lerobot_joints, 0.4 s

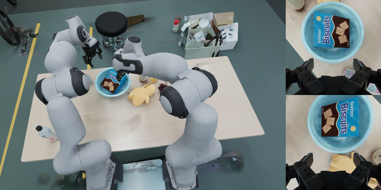R joints 9 16 21 -114 14 135 -77, 526 91 220, -3 28 -96, 79 -59 -19, 85. L joints 16 37 -12 -77 -5 98 87, 661 282 218, -23 -23 -95, -81 59 5, 85. Camera -154 -32 1176, 49 0 -87, -4 -100 -2
{"right_j1.pos": 9.5, "right_j2.pos": 15.6, "right_j3.pos": 20.8, "right_j4.pos": -114.3, "right_j5.pos": 13.5, "right_j6.pos": 134.8, "right_j7.pos": -77.2, "right_grip.pos": 100, "left_j1.pos": 15.8, "left_j2.pos": 36.9, "left_j3.pos": -12.2, "left_j4.pos": -76.6, "left_j5.pos": -4.6, "left_j6.pos": 98.3, "left_j7.pos": 86.8, "left_grip.pos": 100}

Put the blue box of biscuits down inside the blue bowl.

{"done": true}
